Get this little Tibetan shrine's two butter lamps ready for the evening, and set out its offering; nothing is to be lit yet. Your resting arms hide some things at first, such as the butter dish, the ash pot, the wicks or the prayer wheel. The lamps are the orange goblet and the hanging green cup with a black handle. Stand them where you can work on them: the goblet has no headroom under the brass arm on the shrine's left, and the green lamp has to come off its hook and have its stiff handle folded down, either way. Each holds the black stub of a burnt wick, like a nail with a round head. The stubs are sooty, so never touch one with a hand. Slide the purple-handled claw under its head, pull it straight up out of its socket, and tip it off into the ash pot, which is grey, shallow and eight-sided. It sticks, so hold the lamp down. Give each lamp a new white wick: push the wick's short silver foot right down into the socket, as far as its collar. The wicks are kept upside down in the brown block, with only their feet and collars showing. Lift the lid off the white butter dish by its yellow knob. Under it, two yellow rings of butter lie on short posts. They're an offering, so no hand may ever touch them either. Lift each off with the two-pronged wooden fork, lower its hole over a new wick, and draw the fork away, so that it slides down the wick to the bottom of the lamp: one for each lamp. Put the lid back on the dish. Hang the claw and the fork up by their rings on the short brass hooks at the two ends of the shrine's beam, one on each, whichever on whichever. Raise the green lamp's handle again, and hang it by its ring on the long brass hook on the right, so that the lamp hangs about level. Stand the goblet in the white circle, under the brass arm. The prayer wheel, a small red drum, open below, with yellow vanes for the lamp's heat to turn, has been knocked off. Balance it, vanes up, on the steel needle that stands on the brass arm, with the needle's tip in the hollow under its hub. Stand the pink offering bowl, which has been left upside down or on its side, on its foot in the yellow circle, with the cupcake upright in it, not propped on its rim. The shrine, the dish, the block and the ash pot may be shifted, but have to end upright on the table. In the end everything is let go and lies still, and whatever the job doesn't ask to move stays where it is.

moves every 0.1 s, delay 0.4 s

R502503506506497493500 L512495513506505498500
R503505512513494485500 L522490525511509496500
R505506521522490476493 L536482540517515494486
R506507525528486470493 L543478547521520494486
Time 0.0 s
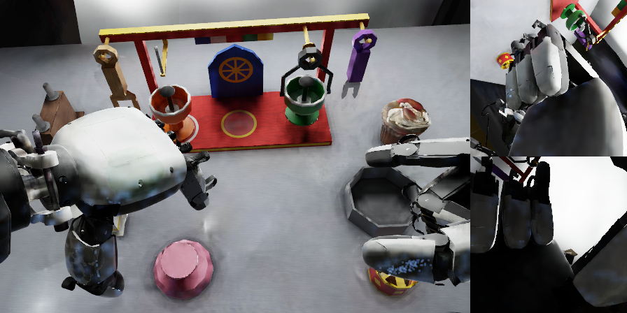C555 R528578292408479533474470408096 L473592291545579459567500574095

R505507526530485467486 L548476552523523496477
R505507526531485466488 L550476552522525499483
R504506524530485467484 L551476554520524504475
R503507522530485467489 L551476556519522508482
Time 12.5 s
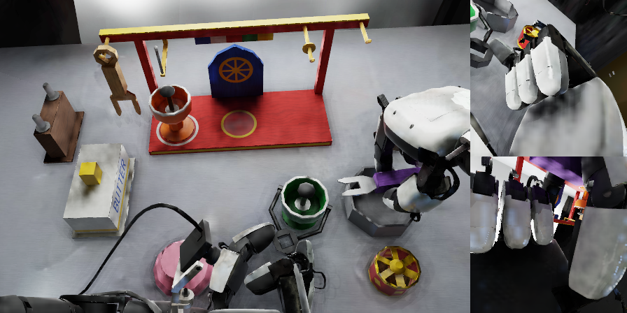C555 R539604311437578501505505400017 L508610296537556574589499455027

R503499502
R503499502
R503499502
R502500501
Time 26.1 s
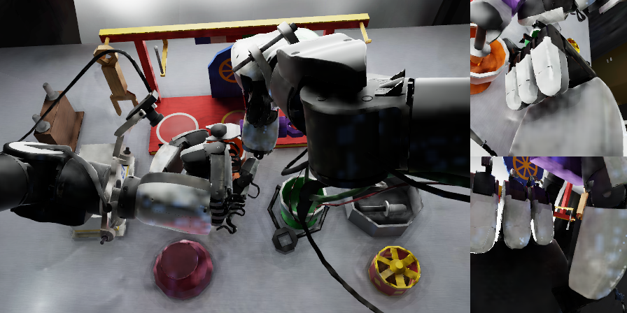C555 R500591325440580501500501400017 L490605326537569563584505445058

hold
hold
hold
R503491500 L499500500500500500524
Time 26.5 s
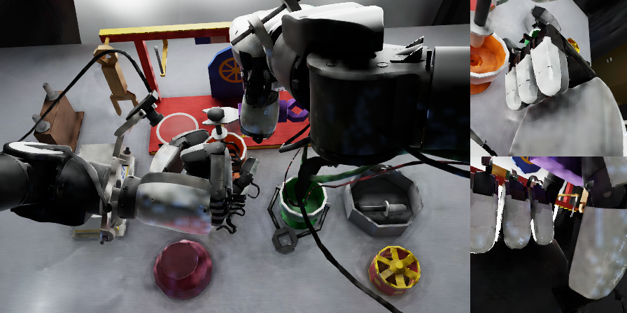C555 R500587326440580502499501400017 L490605326537569563584505445058

R506484500 L499499499500500500524
R510479499501500501490 L499499499500500500515
R515478498501499502490 L500496500501501499511
R537484494500498502490 L498488493501501499507
R556489493500497503490 L494481487501500499506
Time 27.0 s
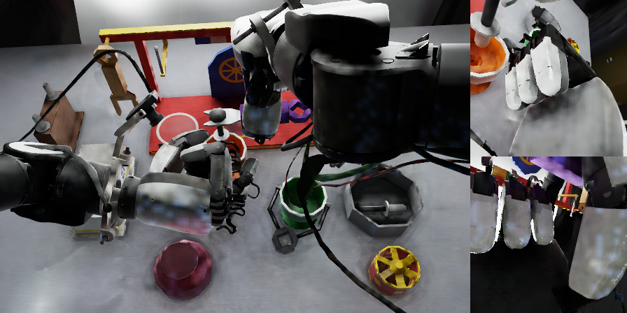C555 R501586325440580500500500400017 L490606326536569563584506445062

R575500494500497503490 L489476484499499498505
R583508495500497503490 L485476485498498499505
R584518494500498503490 L476477490492493498500
R581522494500498502490 L469478495487488497500
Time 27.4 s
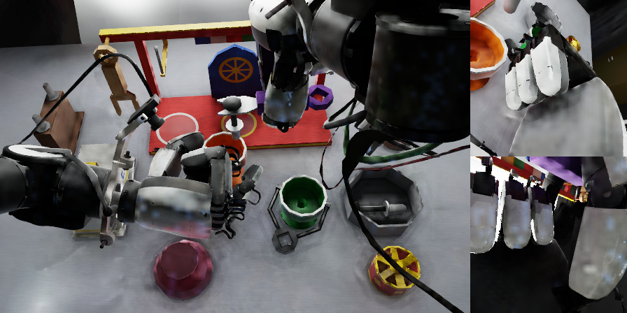C555 R507579322438578498505501400017 L490606324536570562583506445071

R567524495499497499490 L454477503478478495492
R556523496499497496490 L442476508470471494492
R543522498500497496490 L438477512467469494483
R536522498501496496490 L438478516467468495485
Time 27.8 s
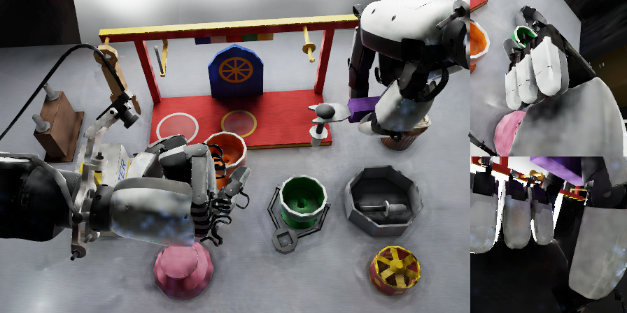C555 R536583320431572495510503401017 L483598319533576557588497453072

R531522499501496496490 L440481520467467495478
R529523499501496495490 L442482523468466494485
R523527500502497493490 L440485527469466495480
R514529501502499494490 L438488530470467495486
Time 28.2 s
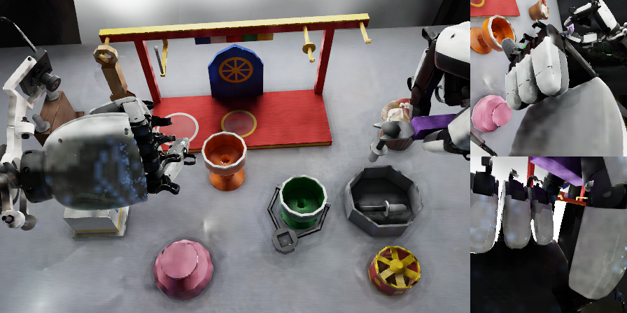C555 R550589319429570492513501401017 L461594323522595522597477501059

R503529499501499494490 L442492532476470496491
R497529498500499494490 L447498532480473497500
R492520497500500491490 L465505524487482497500
R489512497502500486490 L481508519493490498500
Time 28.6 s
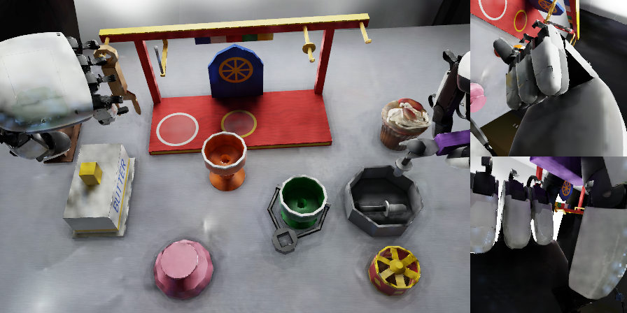C555 R559598319434575492515503401017 L441592328528594480583487554035

R482502495502501486490 L494510508496496499500
R479496495502501487490 L501510504
R480493495501501490490 L502506501
R485491496501501491490 L501503500
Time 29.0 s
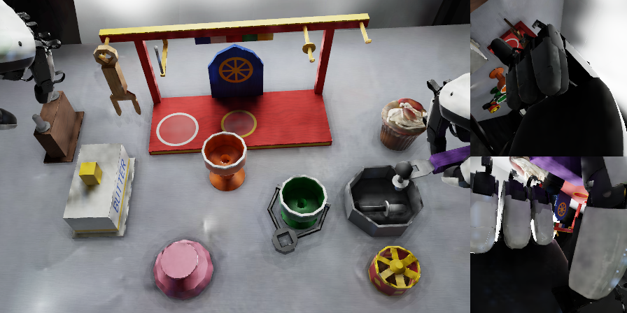C555 R560606319447585493517503402017 L425592336538588470564499577033

R490494499501501496490
R492497499
R496500499 L501498500
hold
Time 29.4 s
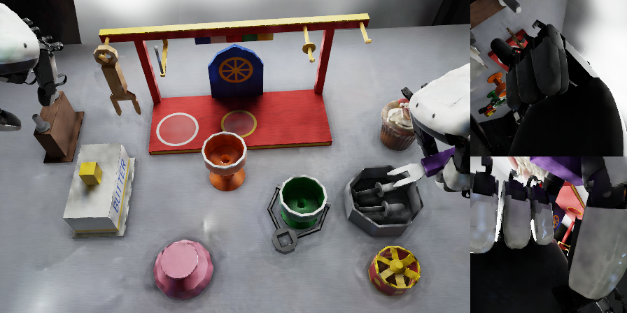C555 R557604318470595497518502402017 L424596338539587468563501578033

hold
hold
R503490501
R508480502
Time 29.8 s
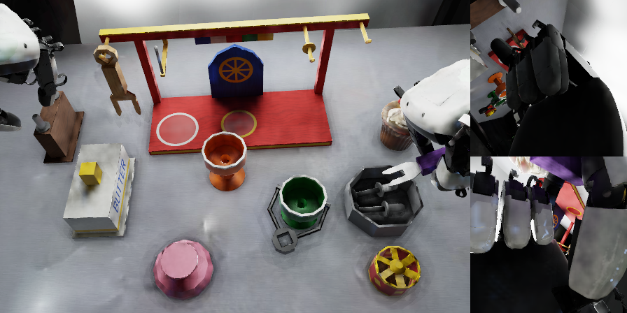C555 R556603318470595498517503401017 L424596338539587468563500578033

R506478504503496499490
R507481507506494496490
R499484512512485491490
R489485514516477488490
R484490515518472484490
R482496514518470483490
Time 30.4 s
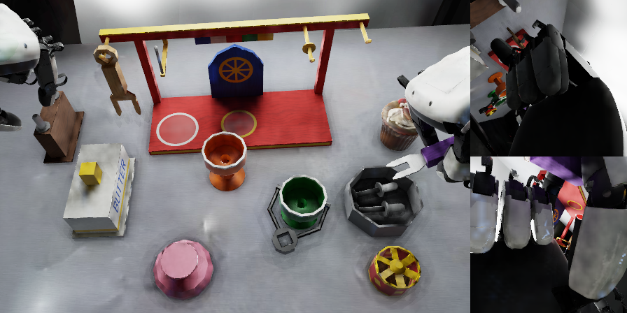C555 R556598318471596498521504402017 L424596338539587468563500578033

R482501514519470483490
R484503515520470482490
R485504516520470481490
R485504518520471482490
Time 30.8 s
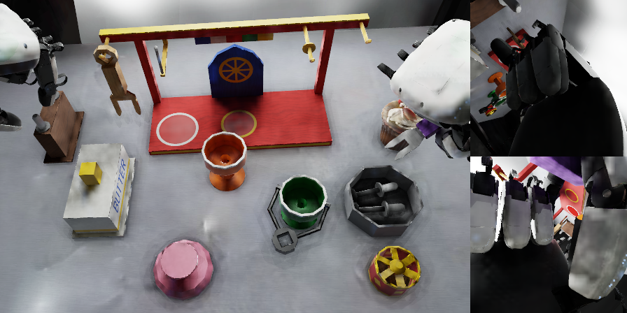C555 R551591325486598516556521420017 L424596338539587468563500578033

R485504520520471483490
R485505521521471483490
R487505523520473484490
R488506523517476486490
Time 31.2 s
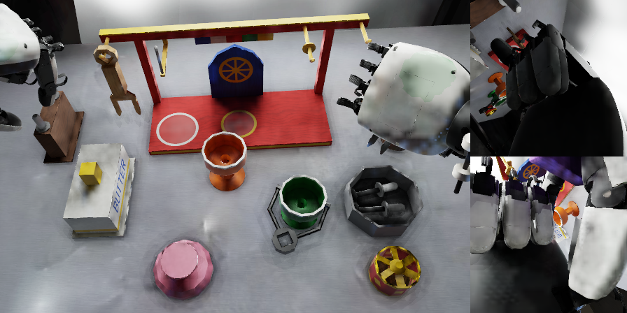C555 R544591330497593536584522451017 L424596338539587468563500578033

R492505523512483491490
R496505521507490494490
R497502514504496498490
R498500506
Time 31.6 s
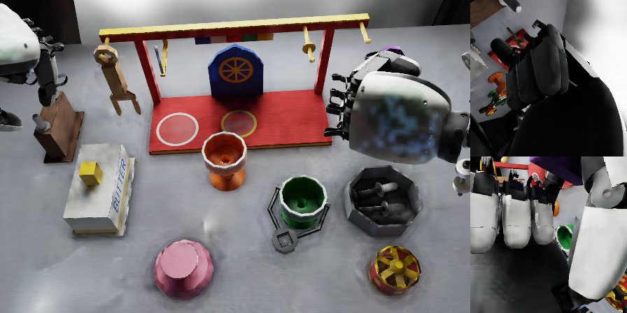C555 R538593339497580560600507495017 L424596338539587468563500578033

hold
hold
hold
hold
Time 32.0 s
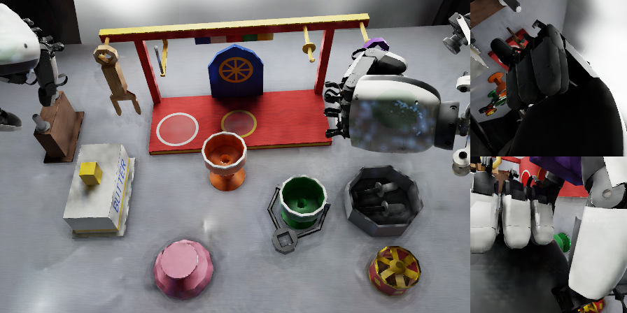C555 R538594345496576565600502504017 L424596338539587468563500578033

R500502506 L500504500
R500503513 L500508500
R500504516 L499511499
R500503516 L499513500
R498503514 L499512500
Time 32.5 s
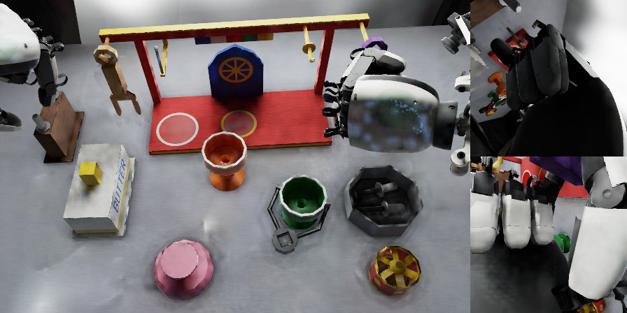C555 R537594345495576565600503504017 L424596338539587469563499578033

R498503512 L499510500
R498503511 L499508500
R498504510 L499507500
R499504507 L499505500
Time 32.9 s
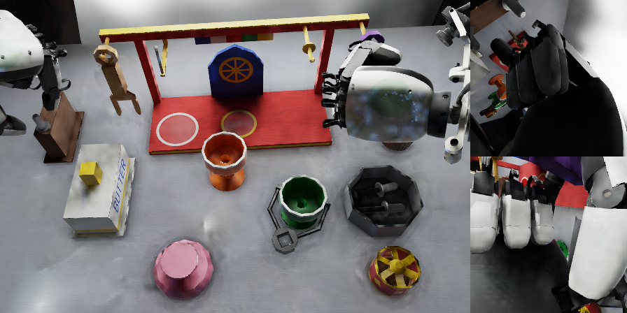C555 R538595350496576565600502504017 L424599338539587469563499578033

R499505503 L499505500
R499504501500499500524 L499503500500500500469
R500503500500500500524 L499502500500500500469
R500502500500500500519 L499501501500500500483
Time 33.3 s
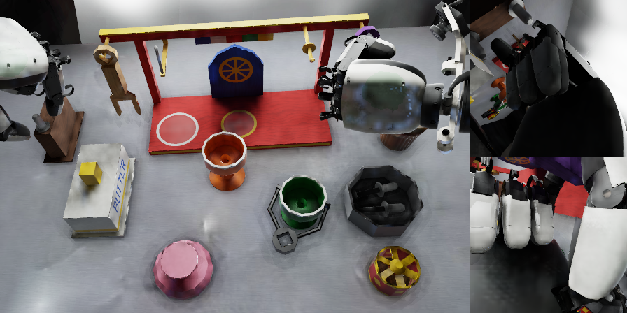C555 R538596354496576565600502504017 L424601338539587469563500578033

R501502500500500499511
R500501500500500499508
R501501500500500500506
R501501500500500500505
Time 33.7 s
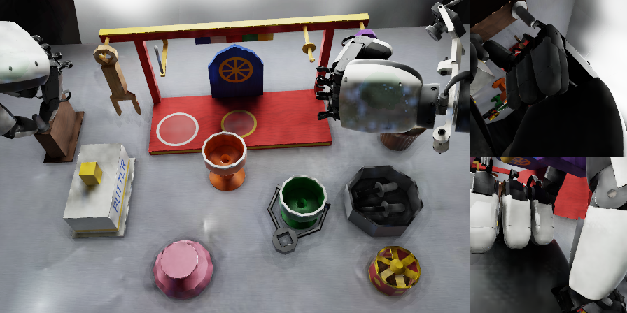C555 R537597354495575565600503505026 L424602338539586468563500577008

R501501500500500500505
R500500500500500500505
R500500500500500500505
hold
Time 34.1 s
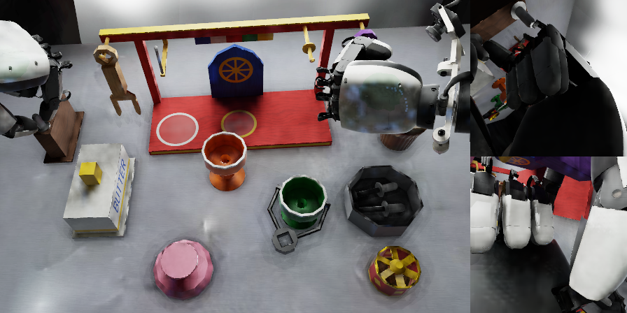C555 R537597354495575565600503505029 L424602338539586468563500577008

hold
hold
hold
hold
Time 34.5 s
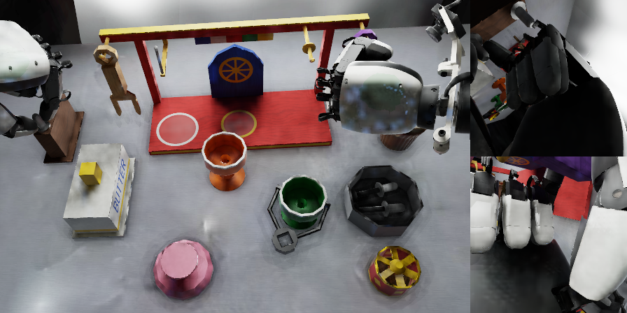C555 R537598354495575565600503505029 L424602338539586468563499577008

hold
hold
hold
hold
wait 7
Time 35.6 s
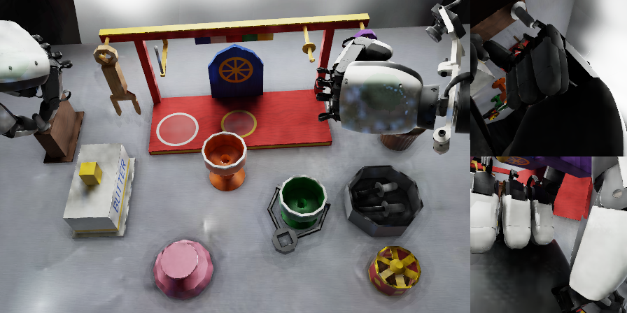C555 R537598354495575565600503505029 L424602338539586468563499577008

hold
hold
hold
hold
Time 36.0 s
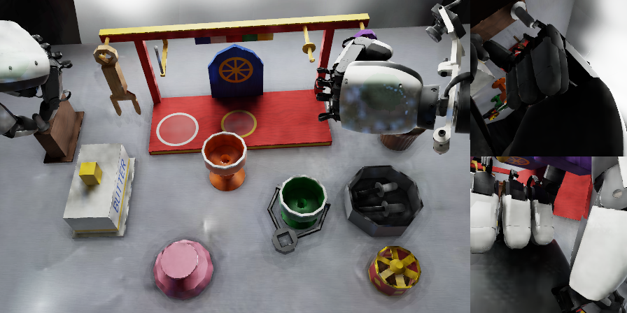C555 R537598354495575565600503505029 L424602338539586468563499577008

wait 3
R500498487 L500496499
R501496475 L500491499
R498496469499498500500 L500480499
R499494472500498500500 L500470500
R493488475503494501500 L500463502
R487484476504491502500 L499461502
R473475467509481504500 L499461500500499495496
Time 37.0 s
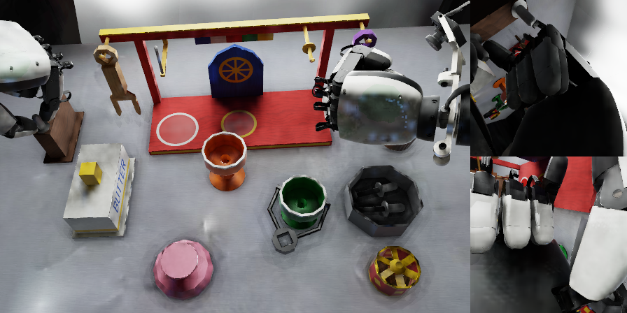C555 R535597348494575566600503506029 L425602338538586467564501577008

R464468458513474506500 L498462498498499492496
R461465453514469507500 L506463490494498486496
R461465452515468507500 L516464484491497481496
R462464454516468507500 L532470477487497475496
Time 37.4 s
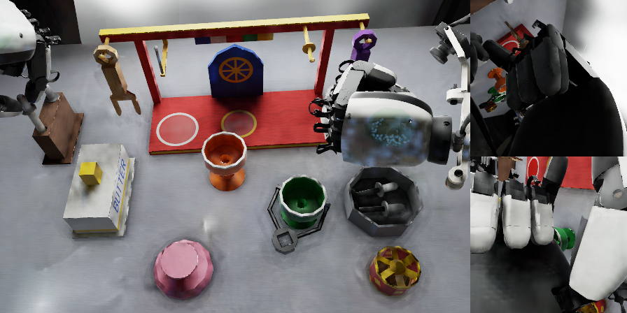C555 R531592339486571569599504517029 L425590337538586466564503577008

R461463454515468508500 L544476473483497471496
R462464456514471507500 L550484472480498470496
R461465457513474507500 L551491472479499470496
R469473468510481505500 L552496473478499471496
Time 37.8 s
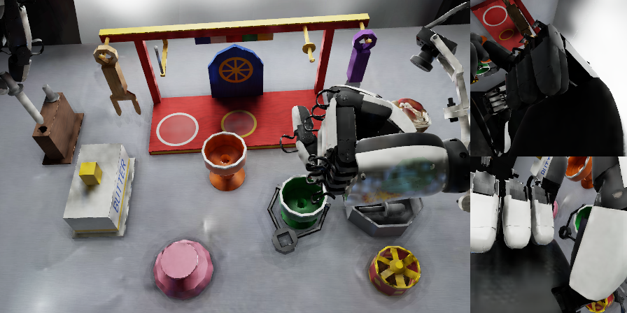C555 R516580321452554569583503556029 L430577332557571458560498580008

R476480477506487504500 L554500472477500471496
R484491491503494502500 L559500473478500471496
R488498500 L563500472478501472496
R493501501 L553502476483502480496
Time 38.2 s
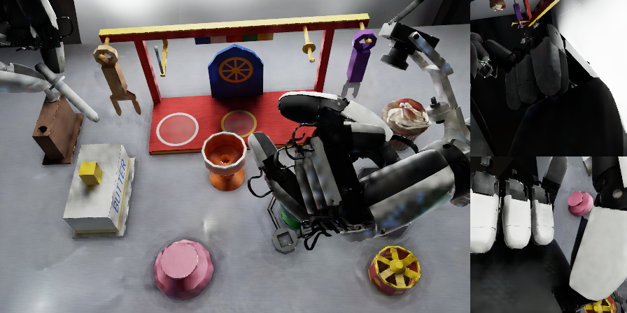C555 R502566303423536552554495584029 L451567323585518450552494585008

R497501501 L542502480488502486496
L523500489494501493496
L508500494498501498496
hold
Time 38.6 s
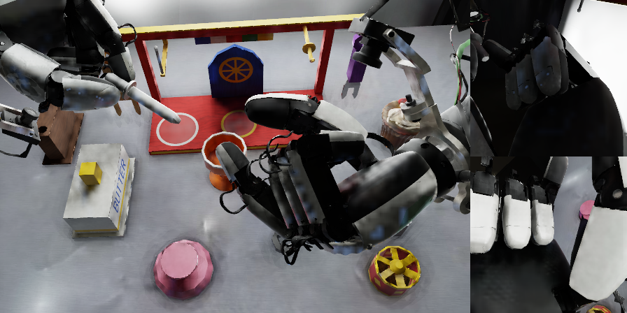C555 R497564301419533549550494586029 L470564316585476453548497588008

hold
hold
hold
R494503505
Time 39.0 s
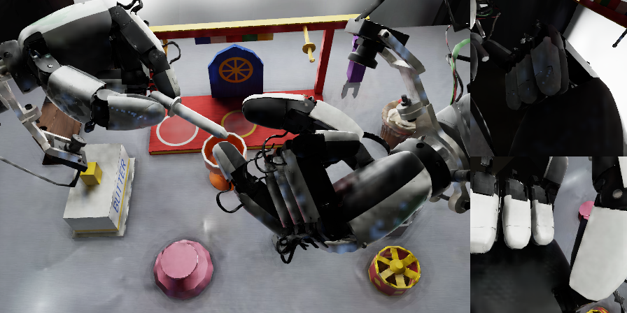C555 R497564301419533549550494586029 L478565312581465454549500587008

R489507509500499500500
R484508510
R482508509
R485505506
R489504503
R494502501500500500468
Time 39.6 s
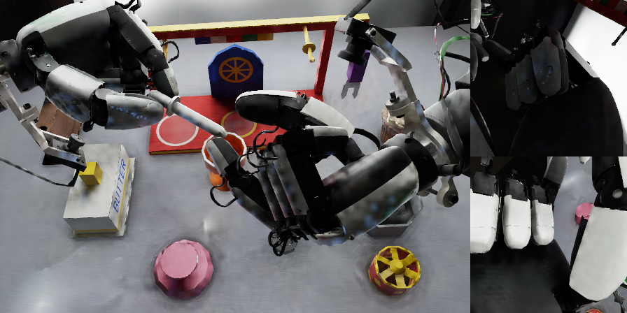C555 R495565303420534549550493586029 L478565312582465454549500587008

R497501501500500500468
R499500500500500500483
hold
hold
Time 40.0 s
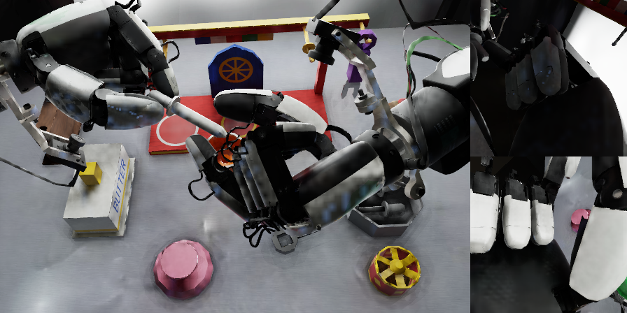C555 R490567306419533548549493587021 L478565312582465454549500587008

hold
L500500500500500500532
L500500500500500500532
L500500500500500500523
L500500500500500500515
L497501502500500500510
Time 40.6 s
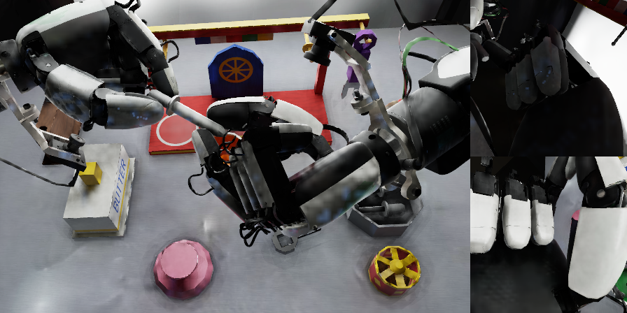C555 R490567306419533548549493587008 L478565312582465454549500587010

L493503504500500500507
L484507510500500500506
L477511514500500500505
R502502501496502499496 L477513515502499504505
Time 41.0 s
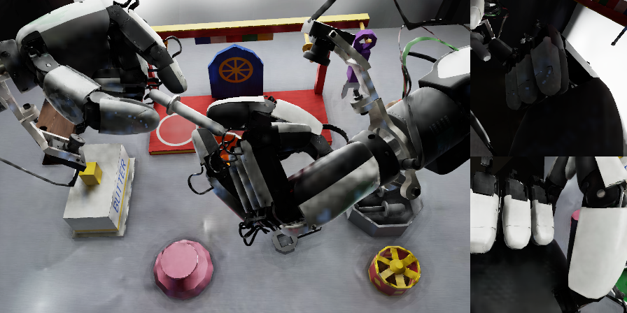C555 R490568306419534549549493587008 L478564312581465454549500587028

R505504501492504497496 L480512513504498507500
R512507501483510494496 L477510517509496514500
R519511502475515491496 L471512522513494520500
R522511502472518489496 L459511532520491529500
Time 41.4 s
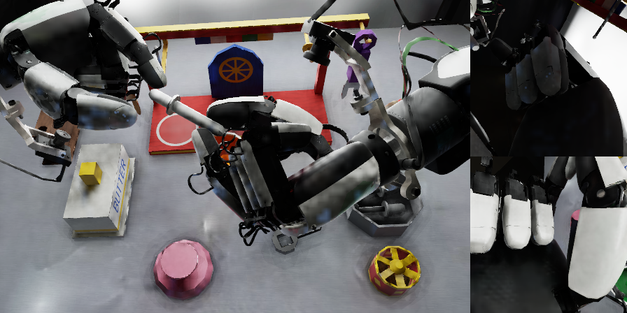C555 R489568306419534548550494587008 L471566315582465454549500587029

R523509502471519489496 L448510540525490536500
R522507503471520489496 L445508544526491539500
R521506503471520489496 L447506544526492538500
R519504504472519489496 L452509543524495539496
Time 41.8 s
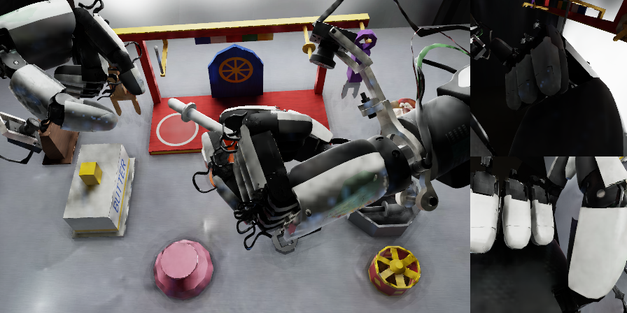C555 R494572307433559546564515575008 L461575322589499454546497589030

R518504504473519490496 L456514540521497540500
R517504505473519490496 L464519537516499538500
R516506505473519489496 L471525532511500535500
R515506507473519489496 L485527523506502526500
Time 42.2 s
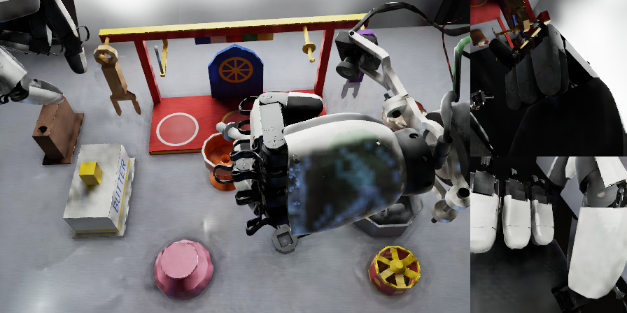C555 R500576307453583530582529549008 L441581337576557470543490590030

R514507508474519489496 L492528514501502518500
R512509508475518489496 L498520507500501509500
R511512510475518489496 L501512503
R506512508479514491496 L501506501
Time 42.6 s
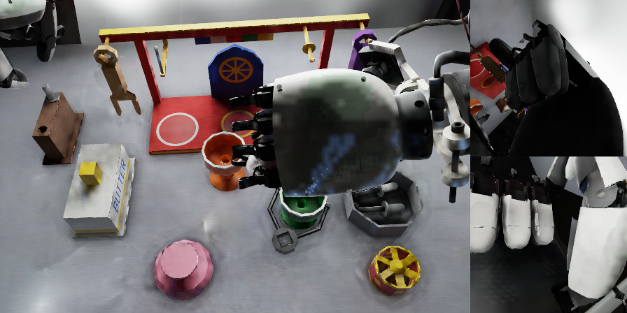C555 R507581307472596498595528511008 L425588351535593487547494588030

R503512508483511493496 L499503501
R501513505489507495496
R500515504494504497496
R499519501496501499496
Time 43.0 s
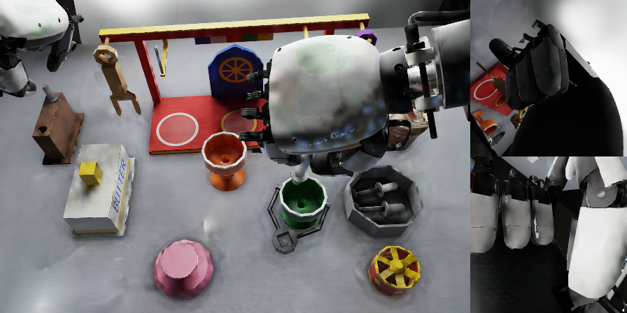C555 R514586308483591462596508475008 L424595353524596487549499587030

R499523499
R500516498
R500508497
R499502498
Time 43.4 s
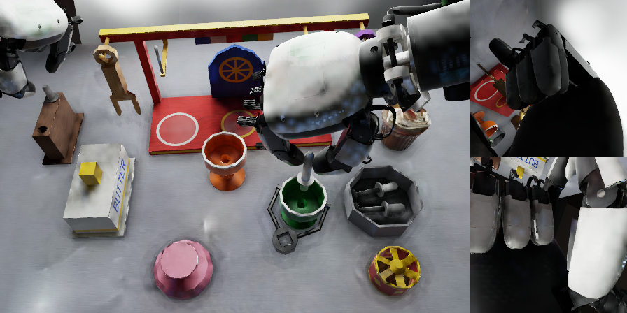C555 R514591310483587454594501467008 L424595353524596487549499587030

hold
hold
R500503499501500499496 L500506498
R500506499503501498496 L500512496
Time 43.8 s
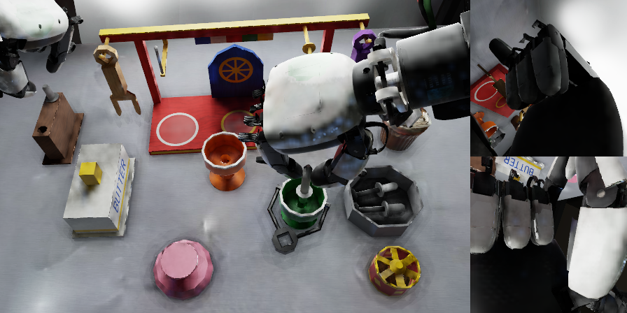C555 R515595309484586452595500468008 L424595353524596487549499587030

R500508499 L500517496
R500509498 L501518497
R501510499 L501514498
R500510499 L501510499
R500507499 L501505500499500500471
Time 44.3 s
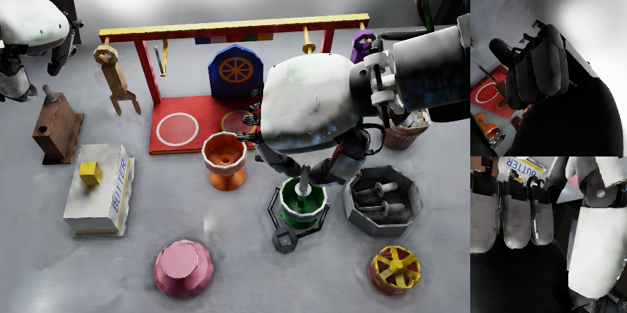C555 R514596310484588455594500467008 L423598353524596488549498587030

R500504499 L500503500500500500471
L501501500500500500483
hold
hold
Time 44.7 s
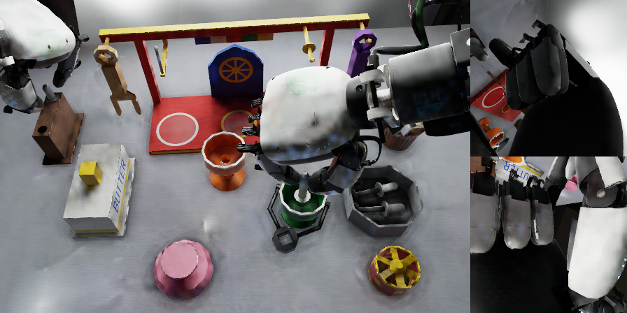C555 R514599309485588455594499467008 L423603353523596487548500587019

hold
hold
R500506500
R501511500
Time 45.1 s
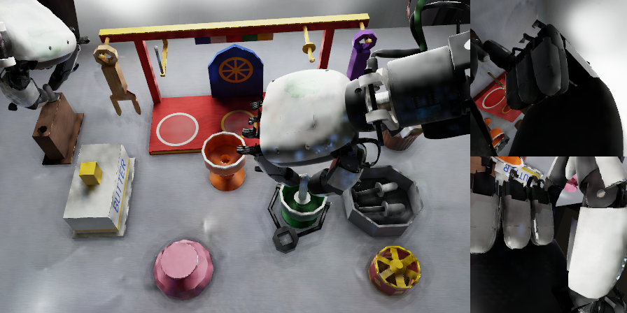C555 R514600309485588455594499467008 L423603353523596488549500587008

R503514500500499499496
R504514499500499497496
R505513500501499497496
R506515500502498496496
R506515499501499496496
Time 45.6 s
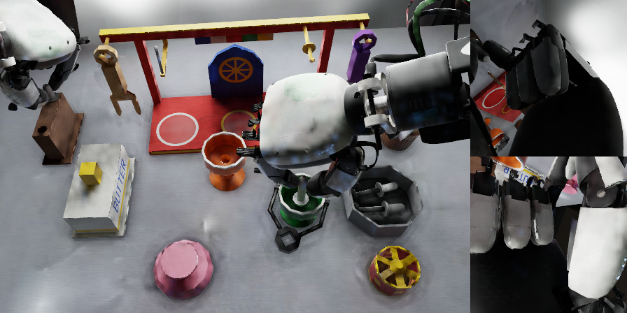C555 R514602309484588455594500467008 L423603353523596488548500587008

R506514498501499496496
R506514498501499496496
R506514498501499496496
R506514498501499496496
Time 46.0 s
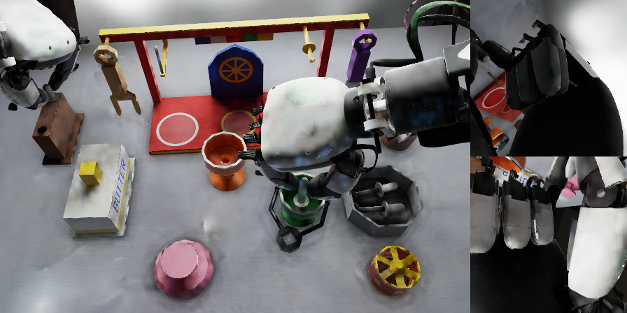C555 R514603310484588455594500467008 L423603353523596488548500587008

R506514498501499495496
R506514498501499495496
R506514498501499496496
R506514498501499496496
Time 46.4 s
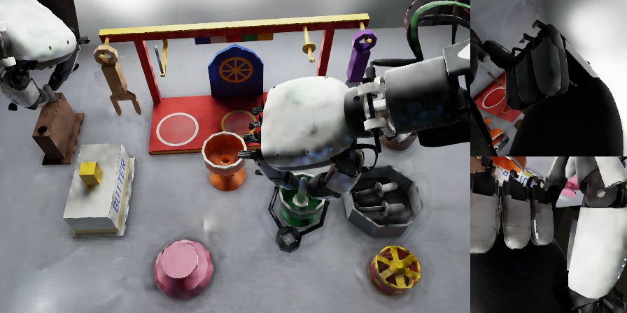C555 R514603310484588455594500467008 L423603353523596488548500587008

R506514497501499496496
R508516498502498495496
R509519498502498494496
R508518497502498494496
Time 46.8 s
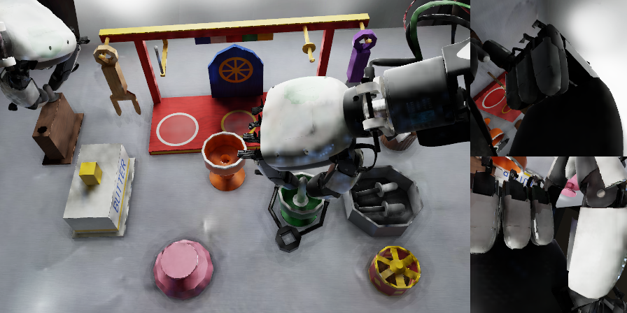C555 R514603310484588455594500467008 L423603353523596487548500587008

R508518497501499495496
R508518497501499495496
R509518497501499494496
R508518497501498494496
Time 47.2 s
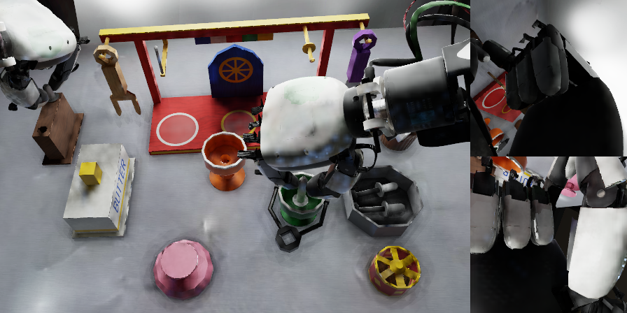C555 R514603310484588456595500467008 L423603353523596487548500587007

R508518497502498494496
R508518497502498495496
R509518497501499495496
R509518497501499494496
R509518497501499494496
